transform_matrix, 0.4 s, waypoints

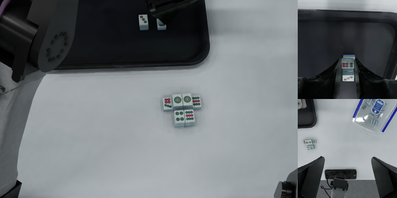R 271 -275 314, 49 0 -87, -1 -100 0, 87. L 394 -45 40, 4 -40 -91, -100 -8 -1, 22. Camera -114 -1 717, 43 -1 -90, 0 -100 1
right matrix: 0.874 -0.009 0.486 0.271 -0.009 -1.000 -0.003 -0.275 0.486 -0.001 -0.874 0.314; gripper: 0.087
left matrix: 0.069 -0.997 0.041 0.394 -0.912 -0.080 -0.403 -0.045 0.405 -0.009 -0.914 0.040; gripper: 0.022

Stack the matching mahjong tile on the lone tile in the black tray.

left matrix: 0.076 -0.997 0.030 0.392 -0.910 -0.082 -0.406 -0.044 0.407 0.004 -0.913 0.039; gripper: 0.014
